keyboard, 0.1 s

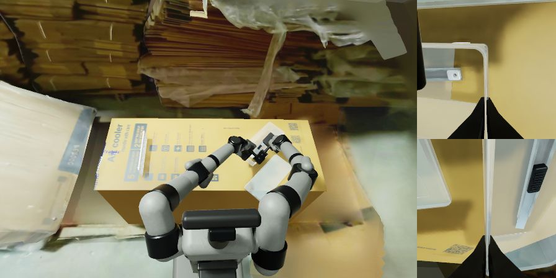R 391 1156 732, 22 90 39, -71 -13 70, 2. L 236 1155 658, 21 97 7, -69 20 -69, 2. Camera 1221, 2 83 55, 100 -2 0

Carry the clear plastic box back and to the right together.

R> f1 x2 L> f1 x2
